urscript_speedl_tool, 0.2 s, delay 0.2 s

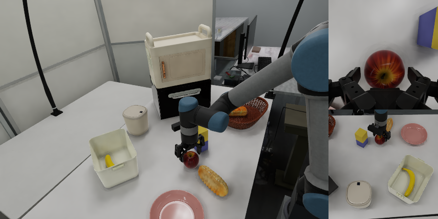R 52 698 685, 0 100 0, 89 0 45, 85. Camera 758, -5 53 85, 100 10 0

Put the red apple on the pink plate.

speedl(in_tool([-0.003, 0.002, 0.011, 0.00, 0.00, 0.00]), a=5)
rq_move(0)
